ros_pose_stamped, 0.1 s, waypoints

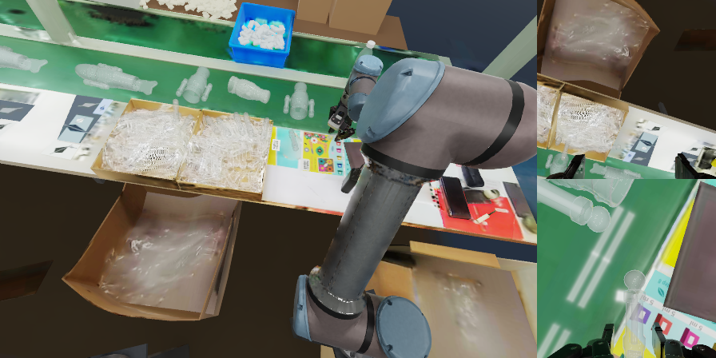R 635 -462 19, 1 0 -100, -99 -16 -1, 41. L 373 365 430, 49 -1 -87, 0 100 -1, 88. Camera 73 -3 757, 47 -18 -86, -21 -97 9
right_pose: {position: {x: 0.6348, y: -0.4620, z: 0.0195}, orientation: {x: -0.760, y: 0.650, z: -0.002, w: 0.004}}
right_gripper: {position: 0.0411}
left_pose: {position: {x: 0.3730, y: 0.3651, z: 0.4305}, orientation: {x: -0.001, y: 0.968, z: -0.006, w: 0.251}}
left_gripper: {position: 0.0875}

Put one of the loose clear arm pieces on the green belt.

right_pose: {position: {x: 0.6344, y: -0.4615, z: 0.0176}, orientation: {x: -0.762, y: 0.648, z: 0.000, w: 0.003}}
right_gripper: {position: 0.0015}
